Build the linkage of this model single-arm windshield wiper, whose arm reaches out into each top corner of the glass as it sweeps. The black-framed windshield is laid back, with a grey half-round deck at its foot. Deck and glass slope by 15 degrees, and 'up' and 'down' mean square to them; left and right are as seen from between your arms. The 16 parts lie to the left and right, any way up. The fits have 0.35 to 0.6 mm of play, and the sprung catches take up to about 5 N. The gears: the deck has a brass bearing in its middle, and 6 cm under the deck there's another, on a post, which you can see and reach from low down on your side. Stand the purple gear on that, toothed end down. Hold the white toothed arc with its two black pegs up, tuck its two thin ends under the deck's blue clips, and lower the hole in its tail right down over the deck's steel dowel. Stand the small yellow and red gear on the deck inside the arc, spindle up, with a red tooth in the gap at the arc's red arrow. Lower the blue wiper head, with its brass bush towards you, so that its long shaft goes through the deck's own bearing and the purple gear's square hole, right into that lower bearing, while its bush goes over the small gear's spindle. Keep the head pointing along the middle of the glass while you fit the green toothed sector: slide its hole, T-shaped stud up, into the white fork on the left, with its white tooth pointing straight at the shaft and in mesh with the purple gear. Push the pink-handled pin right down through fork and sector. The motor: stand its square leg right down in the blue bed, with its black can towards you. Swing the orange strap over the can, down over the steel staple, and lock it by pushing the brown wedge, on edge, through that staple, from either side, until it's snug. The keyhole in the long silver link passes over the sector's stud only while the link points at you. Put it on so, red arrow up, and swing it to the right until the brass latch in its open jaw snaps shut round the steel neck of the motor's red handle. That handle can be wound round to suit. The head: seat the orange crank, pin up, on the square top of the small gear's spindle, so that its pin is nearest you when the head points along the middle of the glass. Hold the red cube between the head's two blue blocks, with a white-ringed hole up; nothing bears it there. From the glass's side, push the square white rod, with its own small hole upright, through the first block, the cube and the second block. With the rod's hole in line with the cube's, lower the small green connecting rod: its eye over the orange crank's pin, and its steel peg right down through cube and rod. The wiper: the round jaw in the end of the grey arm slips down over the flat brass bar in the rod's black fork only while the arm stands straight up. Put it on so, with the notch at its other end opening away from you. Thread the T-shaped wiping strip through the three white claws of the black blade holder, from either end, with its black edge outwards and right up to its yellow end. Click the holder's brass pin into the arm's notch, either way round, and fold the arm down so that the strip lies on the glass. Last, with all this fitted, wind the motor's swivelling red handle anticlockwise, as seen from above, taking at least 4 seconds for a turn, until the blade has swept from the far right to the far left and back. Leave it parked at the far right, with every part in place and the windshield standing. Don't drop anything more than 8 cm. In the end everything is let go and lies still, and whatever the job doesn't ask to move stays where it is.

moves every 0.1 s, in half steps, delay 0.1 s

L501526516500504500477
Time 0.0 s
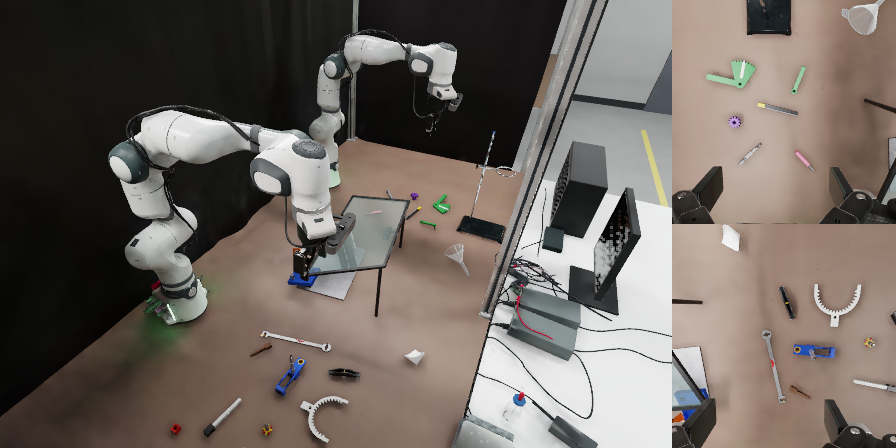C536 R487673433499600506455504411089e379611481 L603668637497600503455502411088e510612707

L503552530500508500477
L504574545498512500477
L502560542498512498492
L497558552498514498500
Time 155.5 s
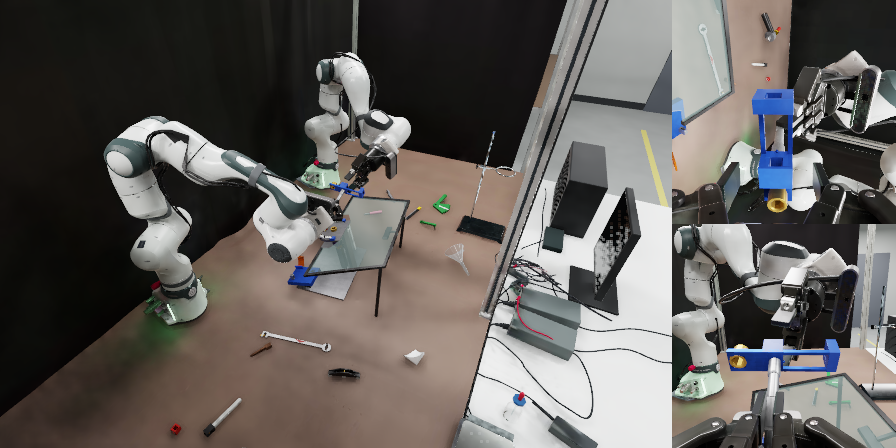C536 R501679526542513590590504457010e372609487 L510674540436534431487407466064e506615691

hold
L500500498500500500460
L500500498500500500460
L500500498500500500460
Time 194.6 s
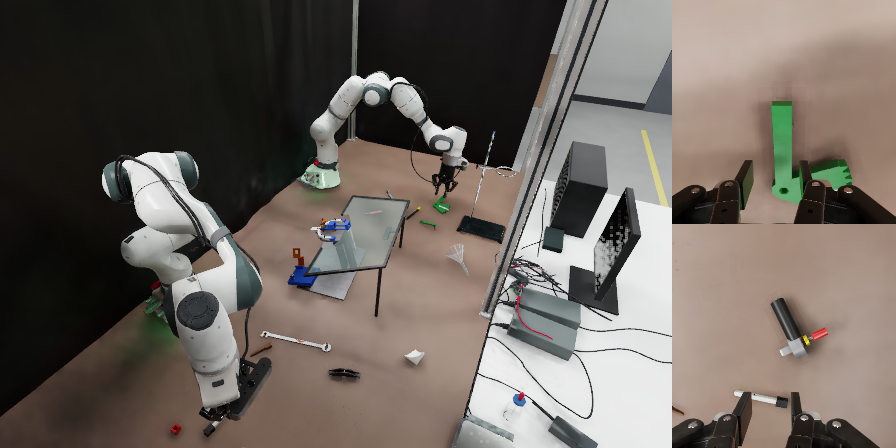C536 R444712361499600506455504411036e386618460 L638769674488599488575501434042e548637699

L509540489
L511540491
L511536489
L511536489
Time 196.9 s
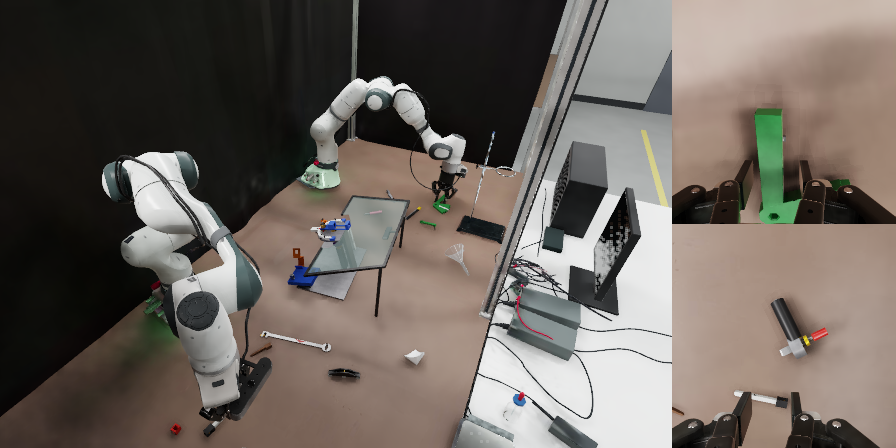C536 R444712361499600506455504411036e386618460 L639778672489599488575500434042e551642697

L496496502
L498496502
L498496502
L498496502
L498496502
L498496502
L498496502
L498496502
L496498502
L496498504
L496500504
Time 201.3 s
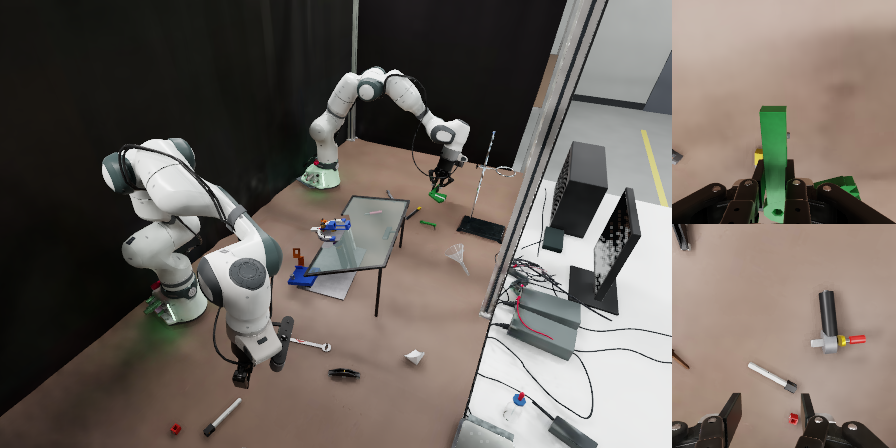C536 R449710381485599503489501401053e383614469 L626754664474595484579512441018e542631699

R481490571495462514500 L452430472506482525490
R482490561495470512500 L466442477504484518490
R482490563495468510500 L465438471504484518490
R480490562495466512500 L455436464504482522490
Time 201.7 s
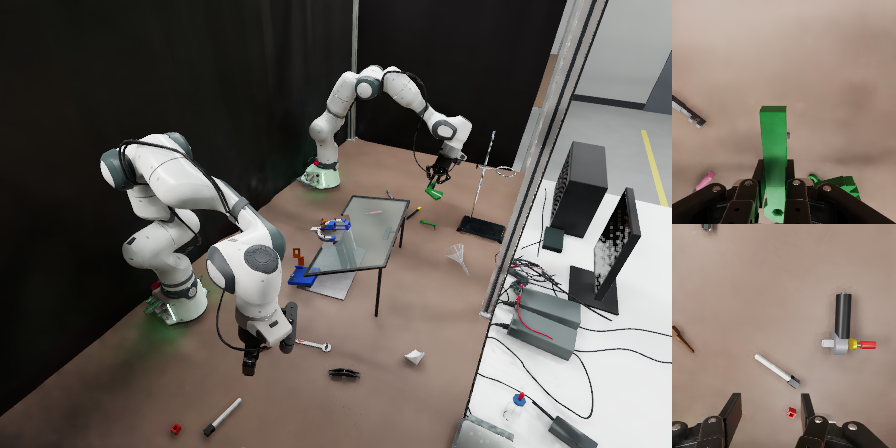C536 R449710389480598499503500400053e380613472 L619747660465593485581521445018e540629699

R480488568495462514500 L446430457502480526490
R481490558495470512500 L461442464502482520490
R482488561495470510500 L459440462502482520490
R480488560495466512500 L454438460502480522490
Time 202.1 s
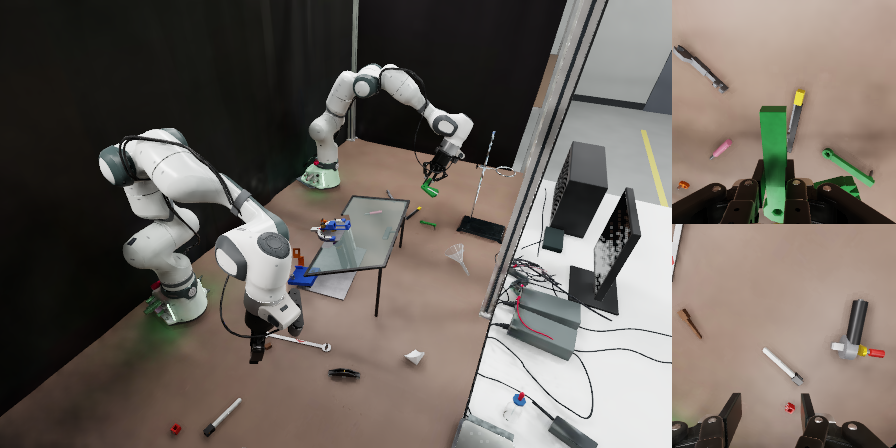C536 R450709397476597496516500401053e378612475 L611740655457589483581530450018e538627699

R480488566495462514500 L446432455502480524490
R479490554495470512500 L459442464502484518490
R481490556495468510500 L457440462502482520490
R479488556495466512500 L452438457502482522490
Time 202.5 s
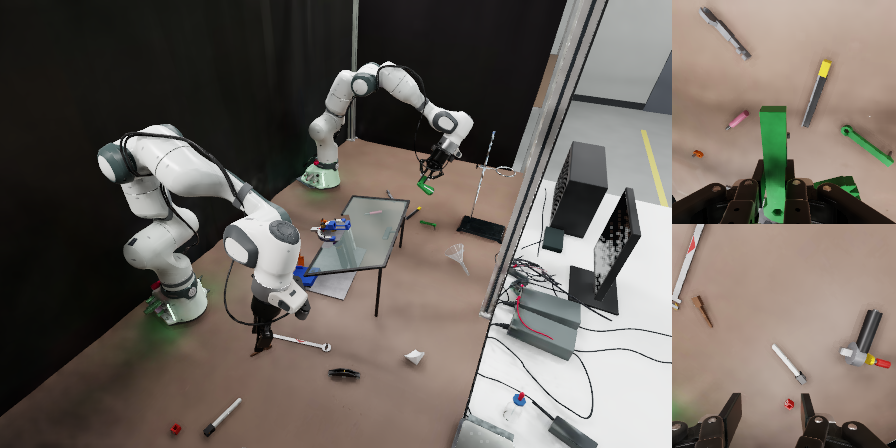C536 R450709404472596492529500404053e375611478 L604733650449584481581539456018e536626699

R480488562493462513500 L442432452502480526490
R479488550493470509500 L457446464502484520490
R481488554493468509500 L455444462502484520490
R479488554493466511500 L450442459504482522490
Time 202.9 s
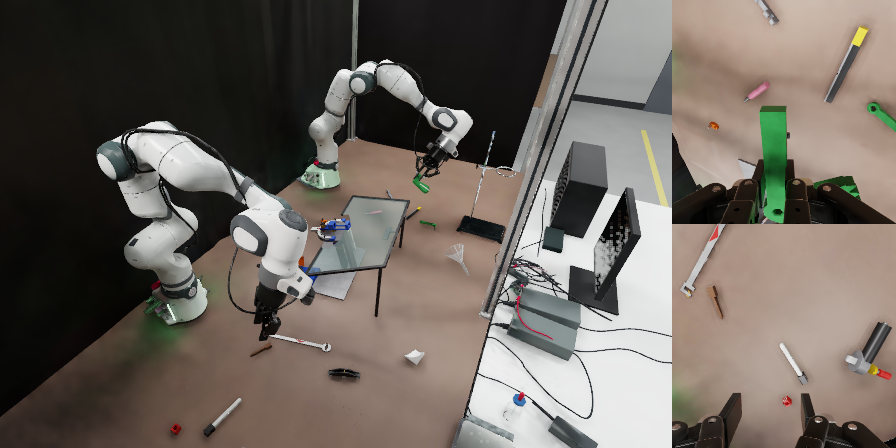C536 R451708412469594487542501409053e373610481 L596726644442578477579547461018e534625699

R478488560493462513500 L440436452504480526490
R479488548493468511500 L453446464504484520490
R479488550493468511500 L449446463504484520490
R479488550493466511500 L443444461504482522490
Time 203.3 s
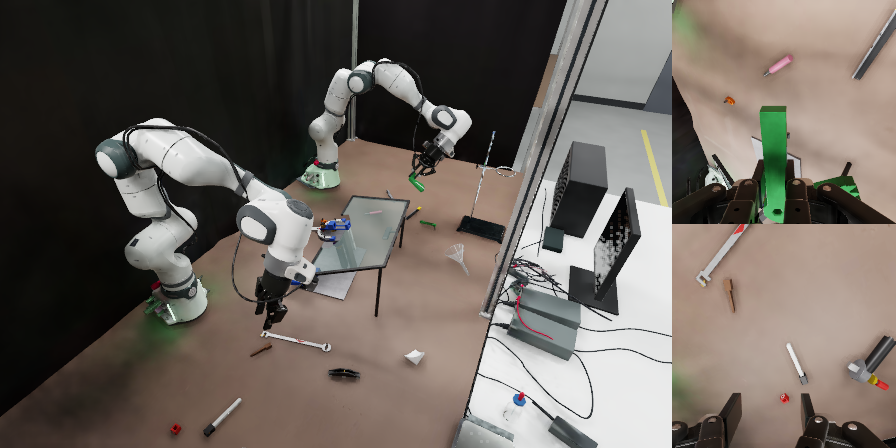C536 R452707420467593482553503416053e371610484 L588720638436572474576555466018e533624699

R481488556493462513500 L432440456504480526490
R480488544493468509500 L445450467502482520490
R480488546491468509500 L443450467504482522490
R479486548491466511500 L437446462504482524490
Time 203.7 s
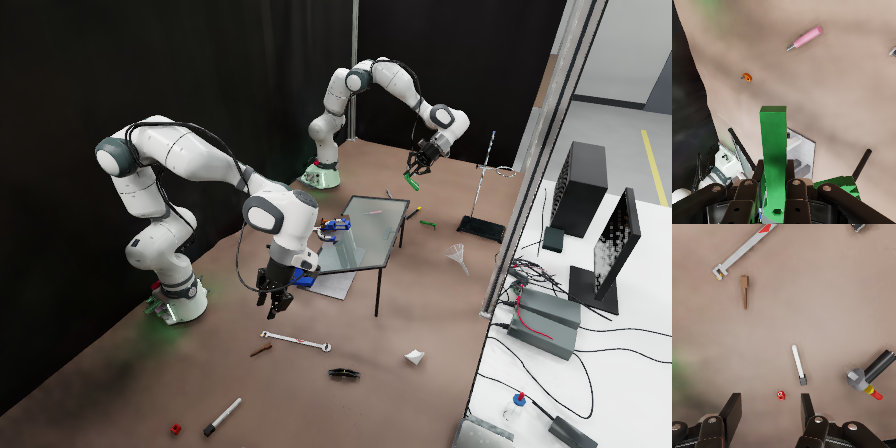C536 R452707428465591477564505423053e369609486 L580714632431565469572563471018e530622699

R479486554491462513500 L428442455503480528490
R480486542491468511500 L443452467504484520490
R482486545491468511500 L441454464504484522490
R480486544491466511500 L437450462504482524490
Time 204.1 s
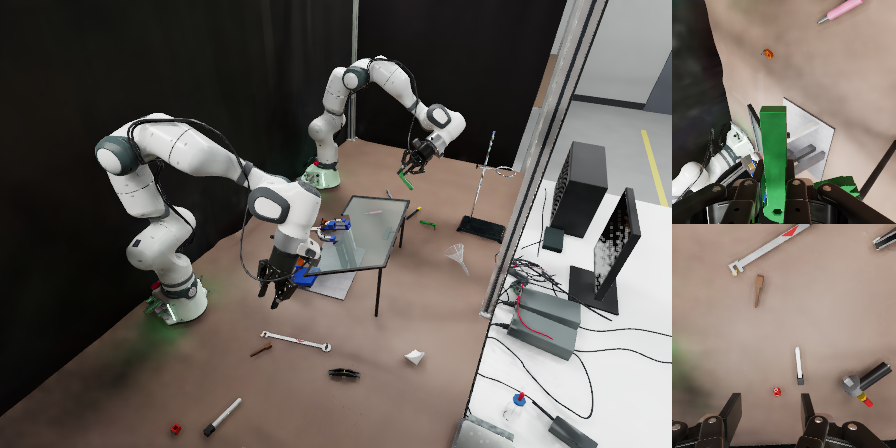C536 R453706436464589471573508432053e367609488 L572709625426558465567570475018e528620700

R481486550491462511500 L428444455503480528490
R480488538491468509500 L443454467504484522490
R480486540491468509500 L439454464506484523490
R480486540491466511500 L437452460506484525490
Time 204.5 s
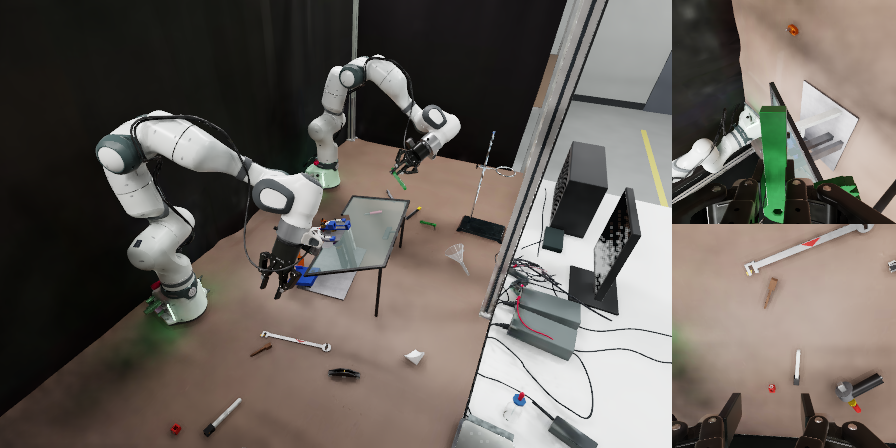C536 R453705444464586465581511443053e366609490 L563704619423550460560577480018e525619700

R482484547489462513500 L428450451505480529490
R483486537489468509500 L443458465504484522490
R484486539489468509500 L441460462504484522490
R482486539489466511500 L440460458504482524490
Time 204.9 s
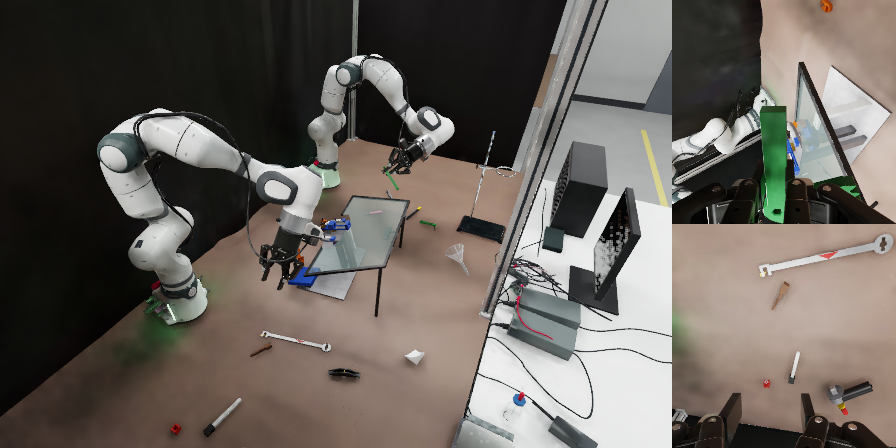C536 R453705451464584459587514454053e364609491 L554700613420541455552584484018e521617701

R484484545489462513500 L433458448506480527490
R483486533489468509500 L447466461506484521490
R485484535489468509500 L444466459506484521490
R485484535489466511500 L442464454506482523490
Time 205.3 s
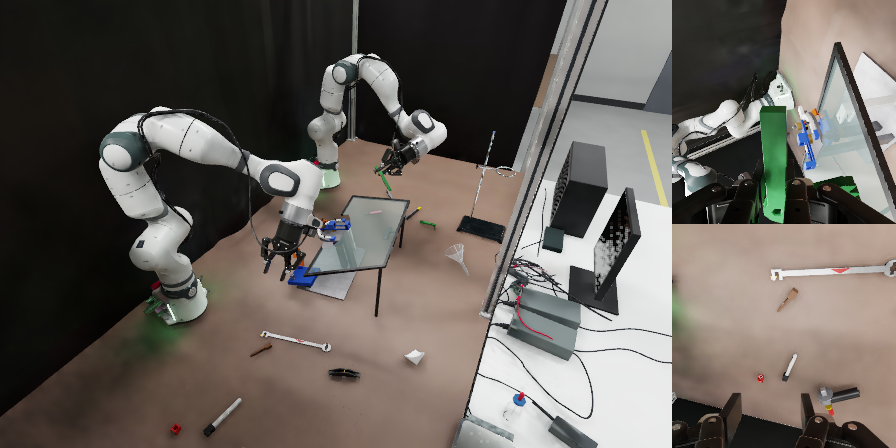C536 R454704459466581453592518465053e364609493 L545696606419532450543589487018e518616701

R486482541489462513500 L433462446506478527490
R485484529489468509500 L448468459506484521490
R487484531487468509500 L444470459506484523490
R487484533487466511500 L442468454506482525490
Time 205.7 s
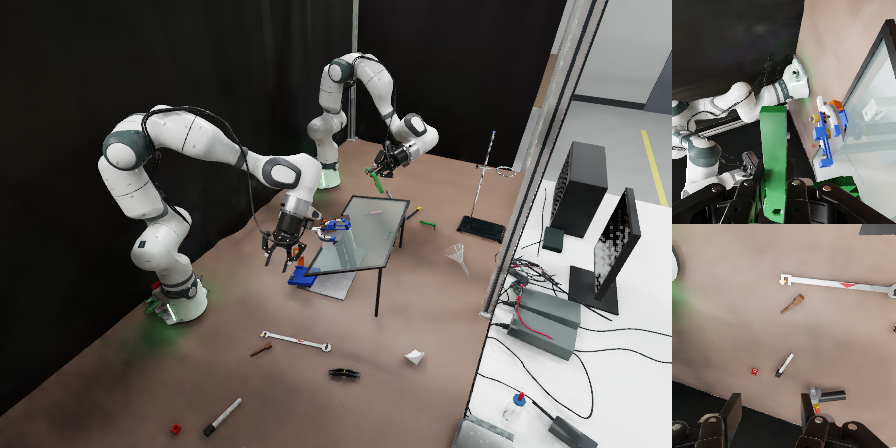C536 R454703467468579447595523477053e363609494 L536694599420524445534593490018e515614702

R488482541487462511500 L435466446505480529490
R489484529489468509500 L448472459504484522490
R491484531487468509500 L444472457504484522490
R491484531487466511500 L442470452506484525490
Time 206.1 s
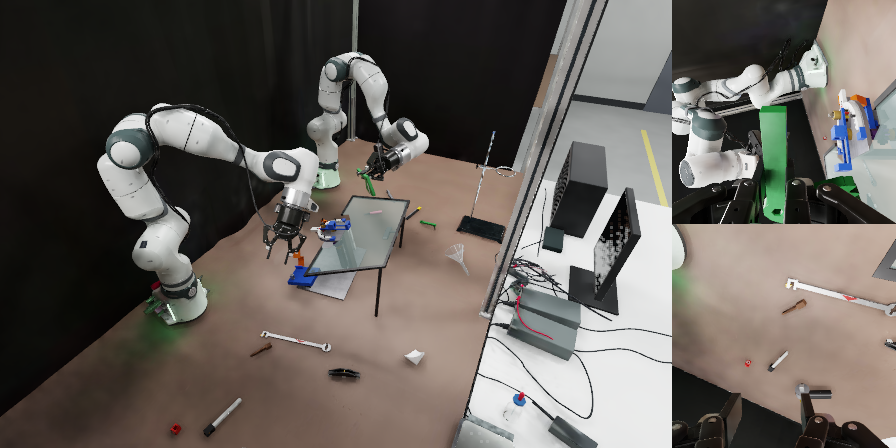C536 R454702475472576441596527489053e363609495 L527692592422514439524597493018e512613702

R493484535485464511500 L438470448506482527490
R493486528487470509500 L448472457506486523490
R494488522487472509500 L453474464504488518490
R497490516487474509500 L465472469504488518490
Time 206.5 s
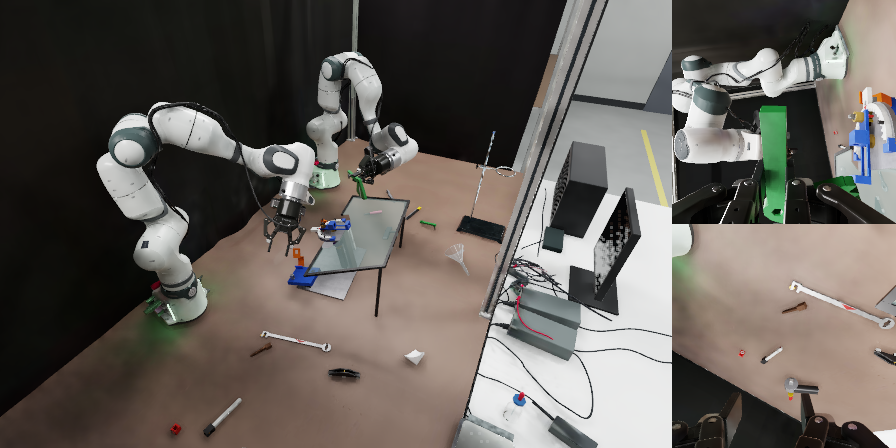C536 R454701482477573435595531501053e362609496 L518691585425507434514599495018e509613701

R499490512489476507500 L471472469505488516490
R499492510489478507500 L472472473505490514490
R499492506489482507500 L476472476503492514490
R500494502489484505500 L482472480503494512490
